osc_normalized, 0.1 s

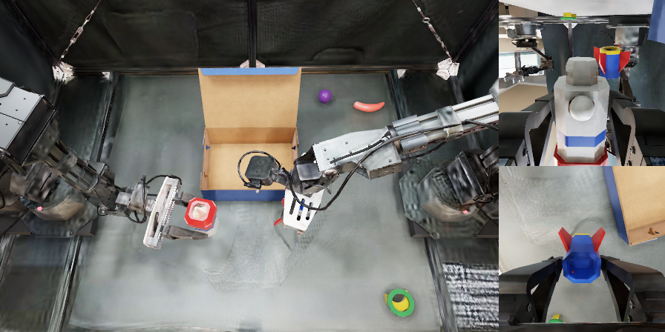R -68 -95 148, -2 13 -99, 95 -31 -6, 42. L -91 93 129, -22 -98 0, 98 -22 0, 47. Camera -295 -15 828, 43 2 -90, 1 -100 -2

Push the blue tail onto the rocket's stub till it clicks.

[-0.057, 0.021, -0.075, -0.040, -0.008, 0.030, 0.02, 0.000, 0.000, 0.000, 0.000, 0.000, 0.000, -0.09]
